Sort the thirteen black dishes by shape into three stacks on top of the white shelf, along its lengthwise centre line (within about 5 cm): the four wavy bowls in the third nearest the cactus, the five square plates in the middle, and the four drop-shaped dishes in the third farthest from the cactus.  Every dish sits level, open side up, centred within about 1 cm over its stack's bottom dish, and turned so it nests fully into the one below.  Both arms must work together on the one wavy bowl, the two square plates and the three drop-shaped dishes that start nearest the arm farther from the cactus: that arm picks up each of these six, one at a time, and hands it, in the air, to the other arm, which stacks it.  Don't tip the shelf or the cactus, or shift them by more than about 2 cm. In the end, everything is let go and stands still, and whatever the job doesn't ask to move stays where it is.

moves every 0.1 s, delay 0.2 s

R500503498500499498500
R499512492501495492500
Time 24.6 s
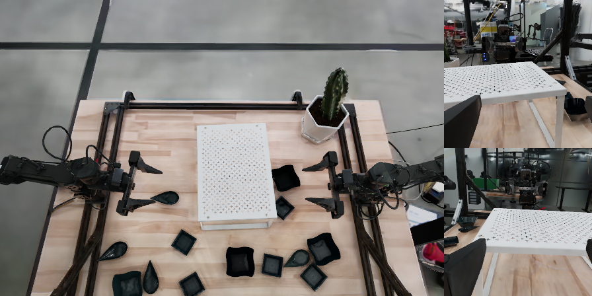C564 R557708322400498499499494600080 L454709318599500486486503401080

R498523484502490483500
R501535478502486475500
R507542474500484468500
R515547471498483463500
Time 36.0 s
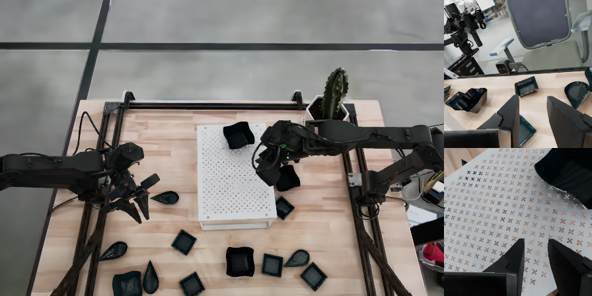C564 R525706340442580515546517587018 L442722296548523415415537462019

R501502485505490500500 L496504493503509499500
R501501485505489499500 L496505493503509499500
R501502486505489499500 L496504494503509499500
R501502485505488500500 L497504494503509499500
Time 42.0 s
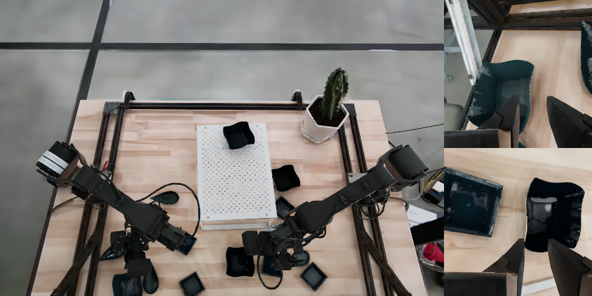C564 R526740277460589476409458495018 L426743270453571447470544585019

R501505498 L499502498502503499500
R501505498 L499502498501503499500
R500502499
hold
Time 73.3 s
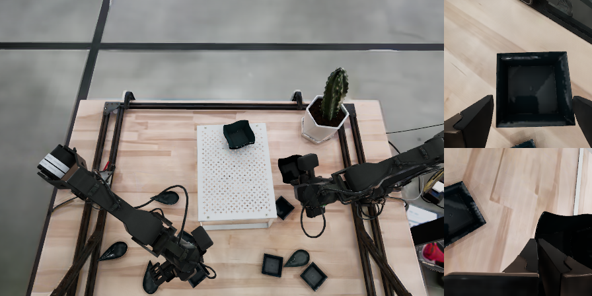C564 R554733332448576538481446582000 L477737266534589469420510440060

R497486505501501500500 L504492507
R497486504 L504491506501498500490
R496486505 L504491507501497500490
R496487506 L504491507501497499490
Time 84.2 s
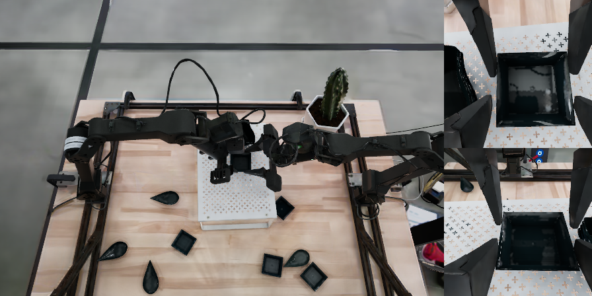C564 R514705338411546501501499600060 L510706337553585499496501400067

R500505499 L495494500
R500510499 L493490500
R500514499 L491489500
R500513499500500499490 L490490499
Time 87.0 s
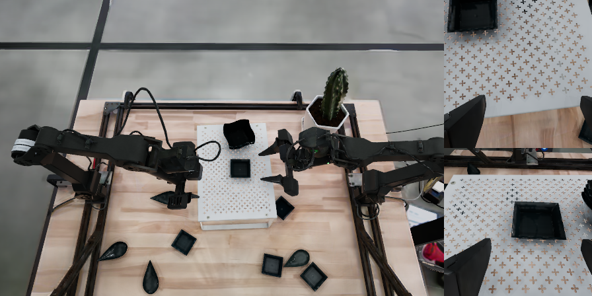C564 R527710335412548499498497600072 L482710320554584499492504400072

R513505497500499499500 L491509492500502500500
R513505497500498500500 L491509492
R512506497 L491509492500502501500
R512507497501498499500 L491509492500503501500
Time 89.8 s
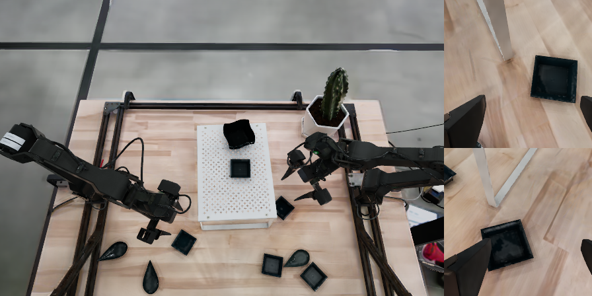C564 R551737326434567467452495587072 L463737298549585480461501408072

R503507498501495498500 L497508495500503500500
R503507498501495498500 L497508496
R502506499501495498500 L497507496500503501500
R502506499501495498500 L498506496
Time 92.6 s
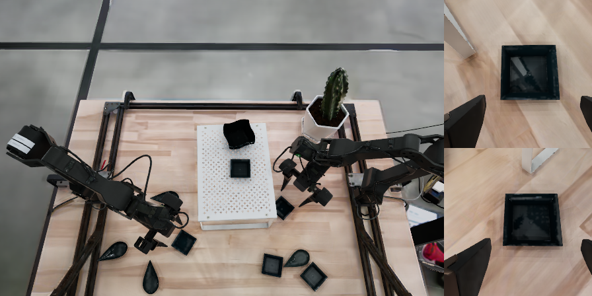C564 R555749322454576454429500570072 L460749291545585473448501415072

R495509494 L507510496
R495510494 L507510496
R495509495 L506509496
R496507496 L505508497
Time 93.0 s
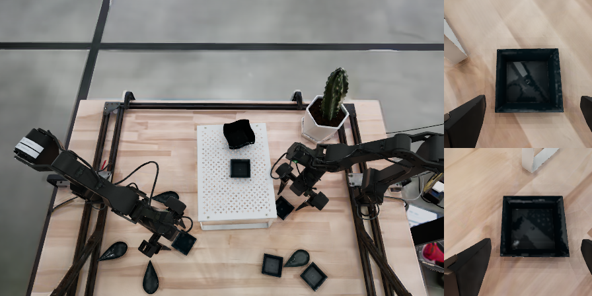C564 R553753320454576454429500570072 L463753289545585473448500415072

R496506496 L504508498
R498504497499500500479 L503504499500500501479
R500502499499500500479 L502501499499500500479
R500500500500500499488 L501500499499500500488
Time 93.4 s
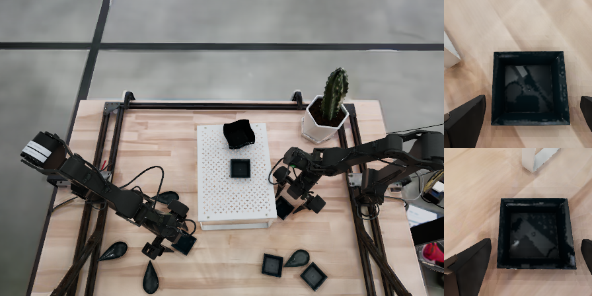C564 R551756318454576454429500570068 L464756288545585473448500415068

R500500500500500499492 L500501500500499500493
R500500500500500500492 L500500500500500500492
R500500500500500501492 L499500501500500500492
R502495501 L498495501
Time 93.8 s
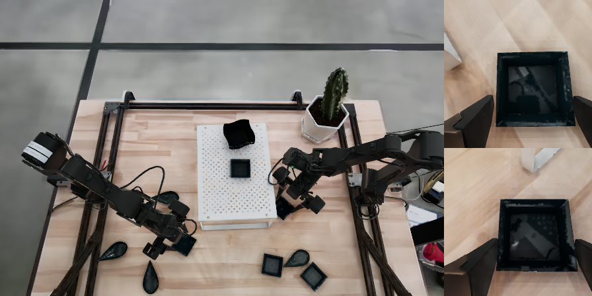C564 R551756318455576454429500570060 L465756288545585473448500414060

R502489502 L498489502
R502486503500501501490 L498485501500498500490
R502486503500502502490 L498485501500497499490
R502486503499506506490 L497485502501494498490
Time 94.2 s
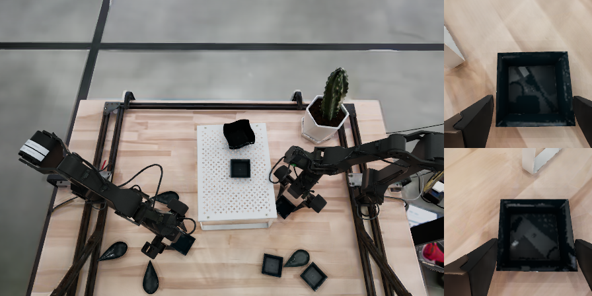C564 R552754319454576454429500571060 L464753288545585473449500414060

R502486502499510510490 L498485504501491496490
R502486503498511511490 L498485504500490496490
R502485503498509510490 L498486505500492497490
R503486504499508508490 L498486506500493498490
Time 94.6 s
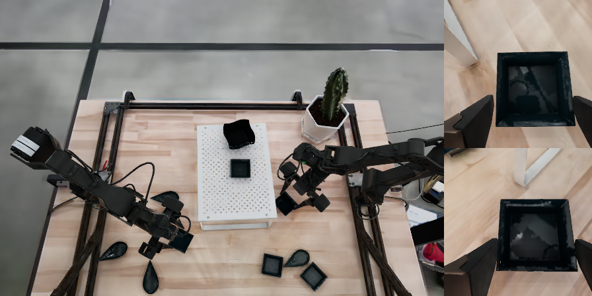C564 R552748320443571458437495577060 L463748289550584478457503410060

R503486503498508507490 L498486506500493498490
R502486503498507506490 L499486506500493498490
R502485503499506506490 L499486507500494497490
R502485503499506505490 L499485507500495497490
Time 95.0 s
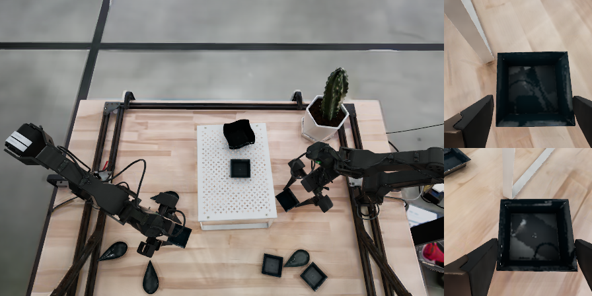C564 R553742321431563464447490584060 L462742291555582484466504406060

R502487504498506505490 L499486507501495498490
R501492502499504503490 L500491504500497499490
R500497501 L500497501
hold
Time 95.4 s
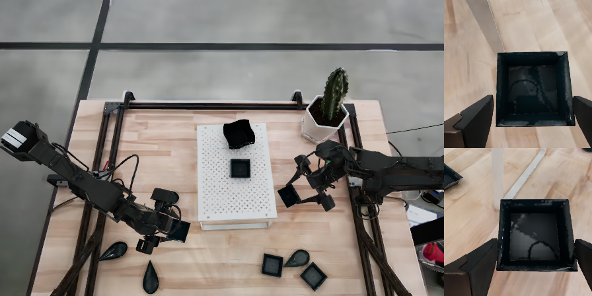C564 R554737323424558469455488588060 L462737294558581489473506404060

hold
hold
hold
R501494501 L500495503
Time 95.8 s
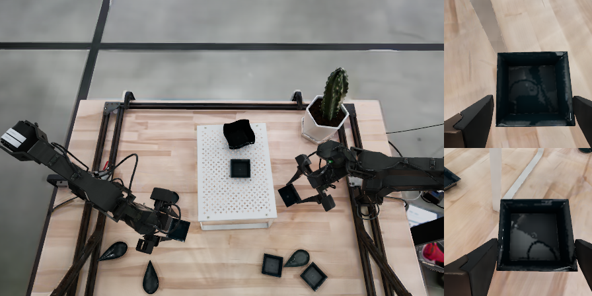C564 R554737323424558470456487589060 L462737294558581488473505404060

R502489503500501501490 L500491506500499499490
R502486503 L500489508
R502486503500502501490 L500489508501498499490
R501485504 L500489508
R500486504500502501490 L500489507
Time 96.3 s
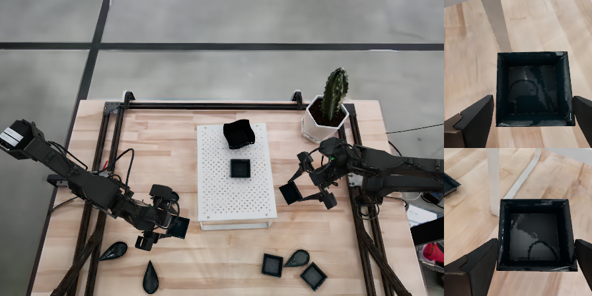C564 R554733324423557471457487589060 L462734296559580489475506403060

R500486504 L501489507500499499490
R500487503500502501490 L501489507
R498486504500503501490 L501489507500499499490
R497486504 L501489508500498499490
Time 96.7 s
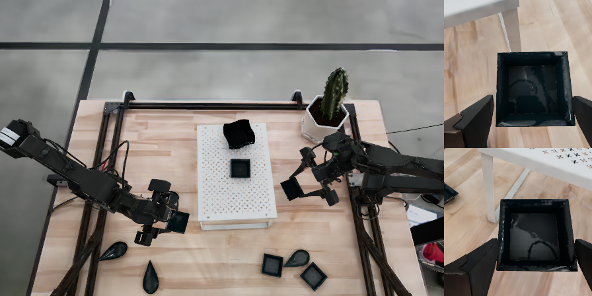C564 R555727326422556473459486590060 L462729299560579491476506403060

R496487504499502500490 L501489508
R496487504499502501490 L501489508501499499490
R495488503500503501490 L501490507501499499490
R494488504500503500490 L501490508
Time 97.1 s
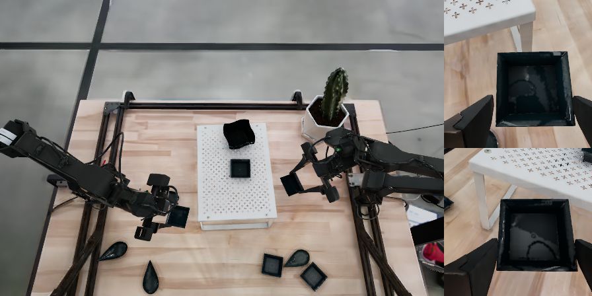C564 R553722327420555475462486592060 L463725302561579492478507403060

R493489504499503500490 L502489508500498499490
R492489504 L503489508
R491489503500502500490 L504490508500498499490
R490490504500503500490 L504490508500497499490
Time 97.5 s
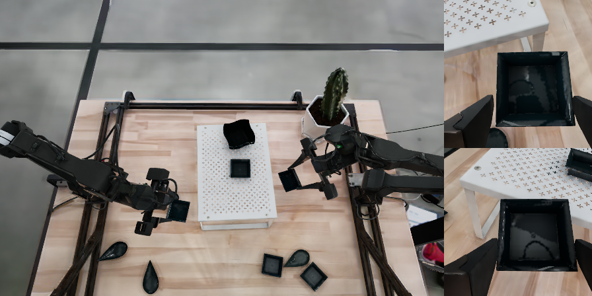C564 R551717329419554478466487593060 L464721305562578494480508402060

R489491504499503500490 L504490508
R489492503499503500490 L505491508500498500490
R488492503 L506491508
R488493503500502500490 L507492508500498500490
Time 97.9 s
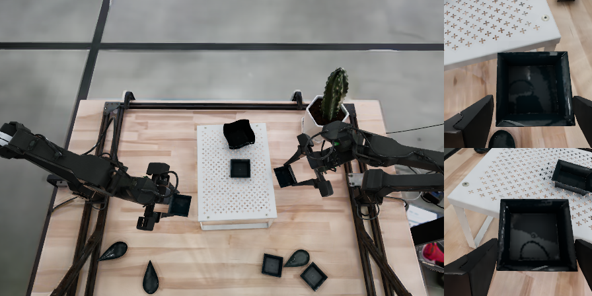C564 R547713330418554481469487594060 L465717308563577496483508402060

R488494503499503500490 L508494508
R487494502 L508495508500498500490
R487495503499503499490 L509494508
R487495502 L510495508
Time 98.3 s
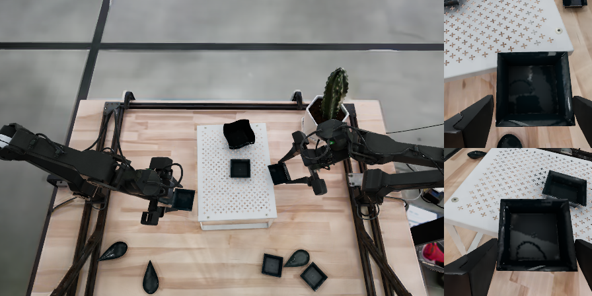C564 R542711332418554483472488595060 L468714312563577497486508401060

R487496502499503499490 L510496507499499500490
R486496503499503499490 L510496507
R486496502499502499490 L510496507
R486497503500503499490 L510496507
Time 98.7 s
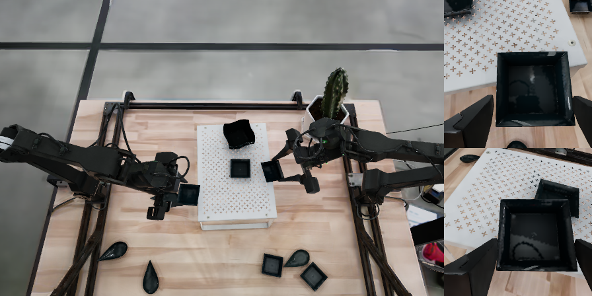C564 R536709333418555486476489596060 L472712314563577498487507401060

R487498503499503499490 L510496508500499501490
R486497503499503498490 L510497507
R486497503499503498490 L511497508
R486498502499503498490 L510497507
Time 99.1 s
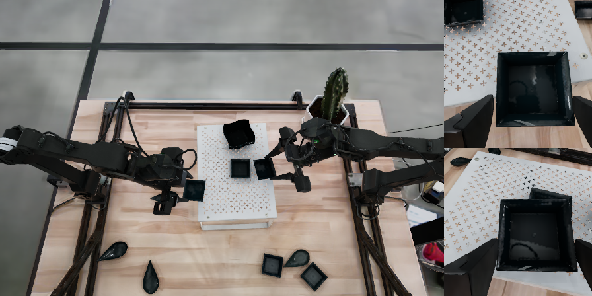C564 R531708334418557488479490597060 L476711317563578498488507401060

R486499502499503498490 L510497507500499501490
R486499502499503498490 L511497508
R487500503498504497490 L511496508
R487501503498504496490 L511497508499500501490
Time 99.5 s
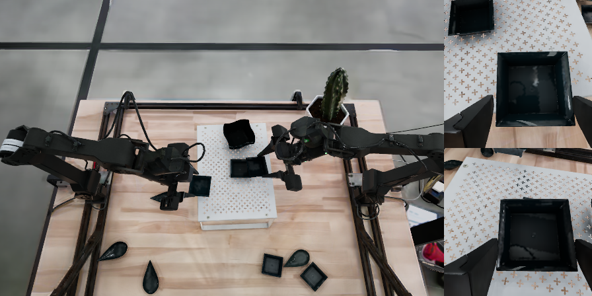C564 R525707335420559491483492598060 L480710320562578498489507401060

R486502502498504495490 L511498508
R486502502499504495490 L510498508499499501490
R487504503498505494490 L510497508500499501490
R487505503498506493490 L511497508499499502490
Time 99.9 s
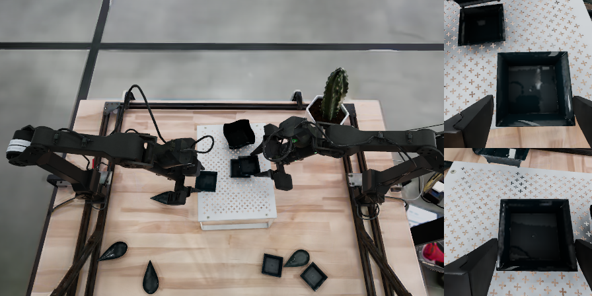C564 R520708336423563494488495599060 L485709323561579498489505401060

R490509502497506491490 L511497508
R492511501497507489490 L511497508499499501490
R496512502498505491490 L511497508500498501490
R498512500499503495490 L511496508500499502490
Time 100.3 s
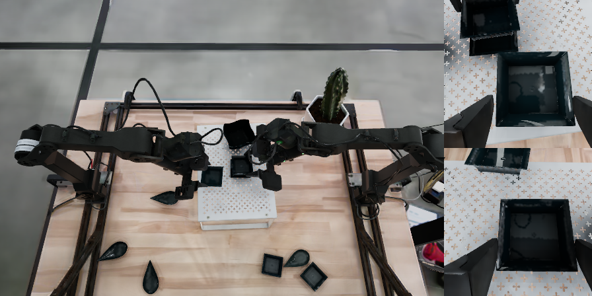C564 R515711337430571498496498600060 L489708327559580498491504400060

R499511500 L510497507499499502490
R500509500 L508498507
R500504500500500500514 L508498507499499501490
R500501500500500500513 L508497506500499501490
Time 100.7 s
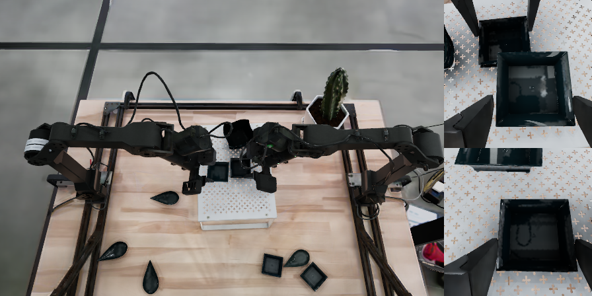C564 R515715337435576500500500600060 L493707330558582499493503400060

R500497500500500500509 L507497505500499501490
R501497500 L506498505500499501490
R502493500 L505498504499499501490
R503490500 L504499504
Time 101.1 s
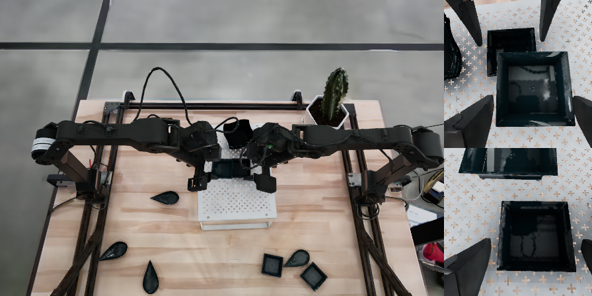C564 R515715337435576500500500600072 L496706332557582499494503400060

R504488500500500502500 L505498504500499501490
R503488500500500504500 L504499504
R502493500 L502499502
R501492500500500505500 L502499502
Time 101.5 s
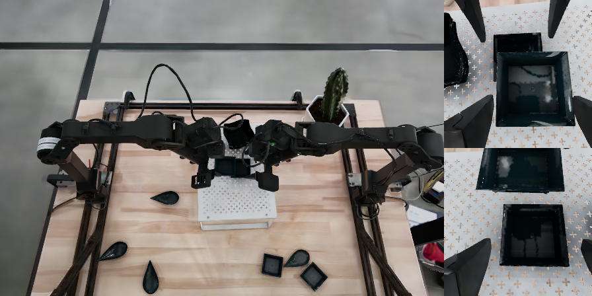C564 R516711338434575500500500600072 L498705333556583499495502400060

R501491500500500508500 L503499502499499501490
R500492500500500507500 L503499502
R499493499500500507500 L502500502
R499492499499500507500 L502500502
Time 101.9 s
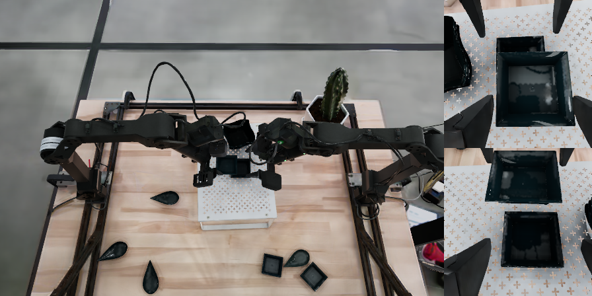C564 R516708338428569500500499600072 L499705334555584499496502400060

R499493499499500508500 L502499502
R499494500500500506500 L502499501
R499495500500500505500 L502499502
R499495500500500505500 L502500502
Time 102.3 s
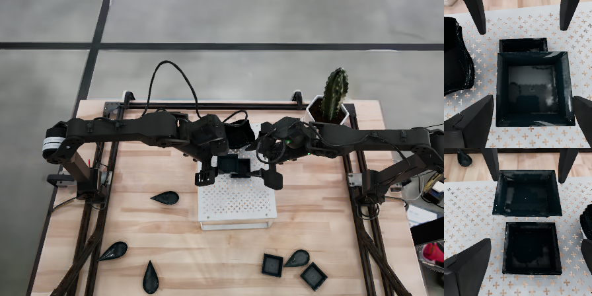C564 R516705338422562500500500600072 L500705335555584499496501400060

R499495499500500505500 L501500501500499501490
R499495499500500505500 L501500501
R500495500500500504500 L501499502
R499496500500500504500 L501500502
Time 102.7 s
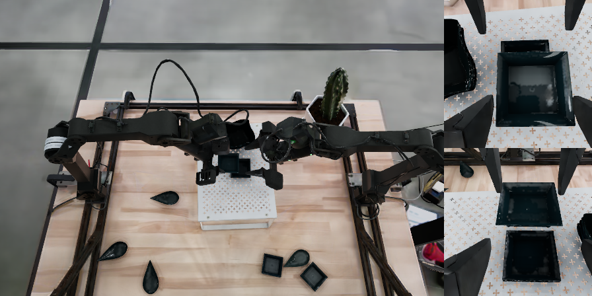C564 R515703338417556500500500600072 L500704335554584499497501400060

R499494499500500505500 L502500502
R499496500500500505500 L502500502
R499495499500500505500 L501499501
R499495500500500505500 L501499501499499501490
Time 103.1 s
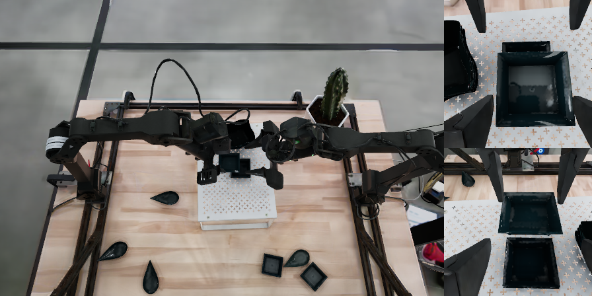C564 R515701338414551501500499600072 L501704336554584499497501400060

R499496500500500503500
L502499502
L503499503
L502499502
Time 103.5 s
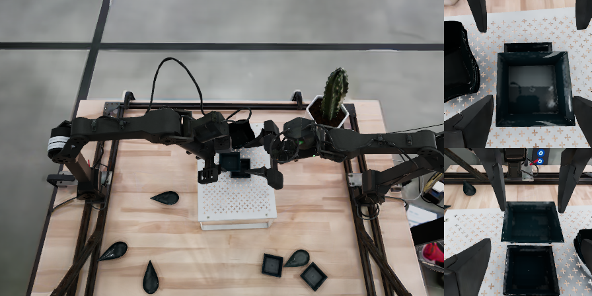C564 R514699338411547501500499600072 L501704336553585500498501400060

hold
hold
hold
R496502500
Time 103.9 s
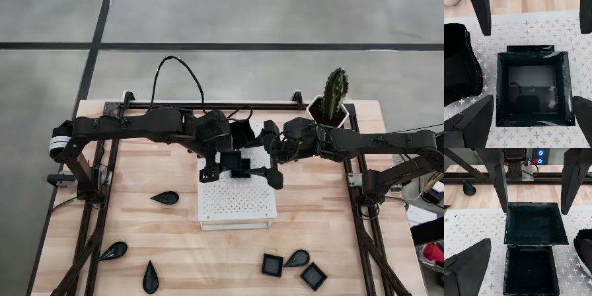C564 R514699338411547501500499600072 L502704337553585500498501400060

R491503502
R489503502
R489503501
R490504500
R490504501
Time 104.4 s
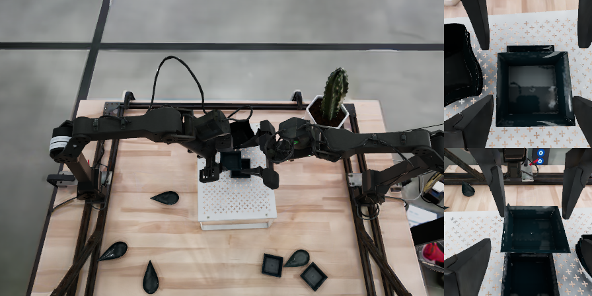C564 R511700338412547501500499600072 L502704337553585499498501400060

R491504500
R492504500
R496502500499500500479
R498500500499500500479
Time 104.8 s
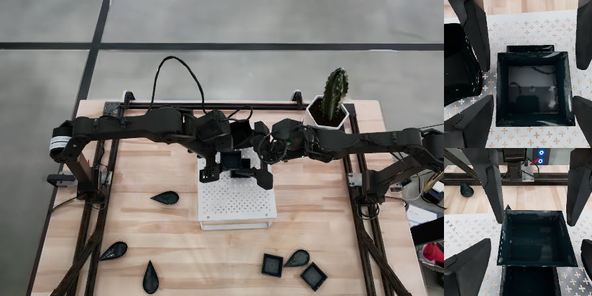C564 R507702338412547500500499600072 L502704337553585499498500400060

R500500500499500500488
R500500500500500500491
R500500499500500500491
R500500499500500500492
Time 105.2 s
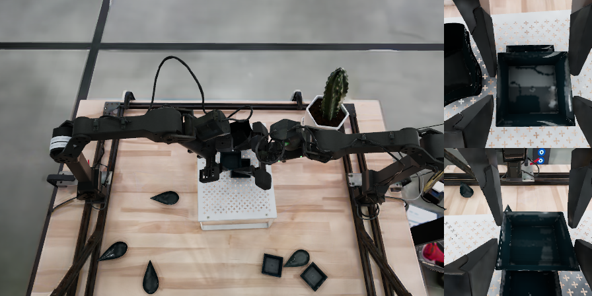C564 R507703338412547500500500600060 L502704337553585499498500400060

L499499501500500500514
L499500500500500501514
L499498500500500500510
L498497500
R505504500 L496494500
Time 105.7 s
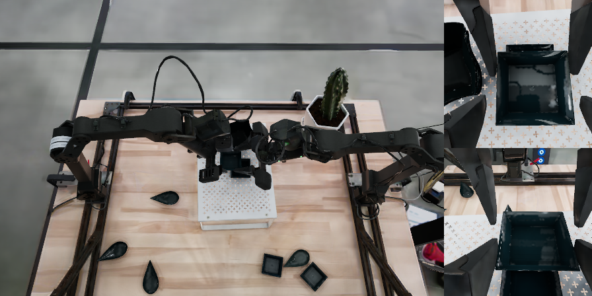C564 R507703338412547500500500600060 L502704337553585499498500400072

R510506499 L494491500
R512507499 L494490500
R511507499 L494491500
R509509499 L493492499502501501500
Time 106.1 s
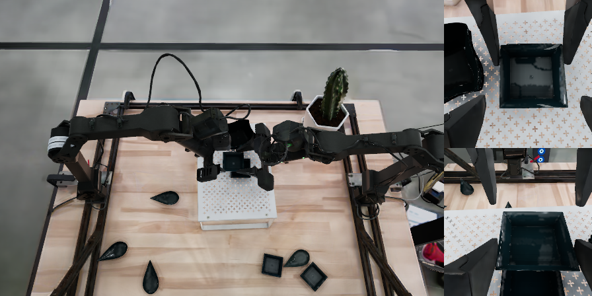C564 R509704338412547500501500600060 L500701337553585499498500400072

R509509499 L491494499504502501500
R507511499 L490496498504502501500
R506512499 L490499499504502500500
R503512499 L490501498503502500500
